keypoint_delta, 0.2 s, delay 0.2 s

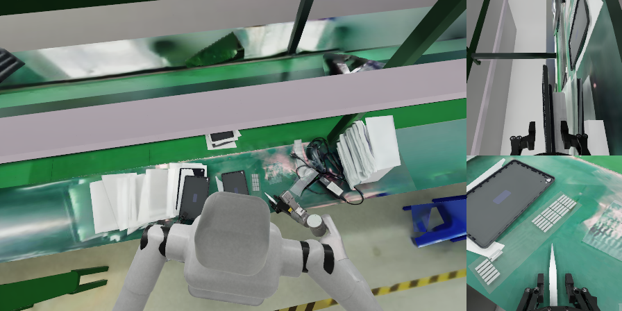R 222 1195 230, -56 63 54, 69 -1 72, 29. L -200 1128 144, 57 -5 82, 4 100 4, 36. Camera 1210, 1 93 36, 100 -2 0

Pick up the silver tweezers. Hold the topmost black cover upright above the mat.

R501500500520500522480500481 L500500500499465499501535501
